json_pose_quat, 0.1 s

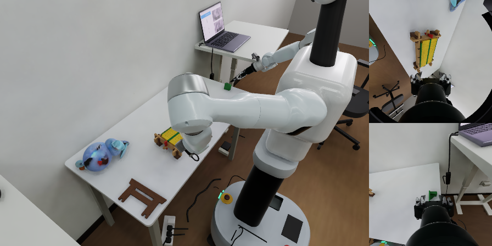R 498 -607 77, 70 20 -69, 7 -97 -22, 62. L 419 93 209, 48 -72 -50, 75 4 65, 73. Camera -2 800 962, 41 -62 -67, -84 -55 0
{"right": {"position": [0.498, -0.607, 0.077], "rotation": [0.114, -0.918, 0.007, -0.379], "gripper": 0.062}, "left": {"position": [0.419, 0.093, 0.209], "rotation": [0.497, 0.691, 0.525, -0.030], "gripper": 0.073}}

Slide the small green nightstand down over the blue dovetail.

{"right": {"position": [0.502, -0.606, 0.071], "rotation": [0.114, -0.919, 0.008, -0.378]}, "left": {"gripper": 0.074}}
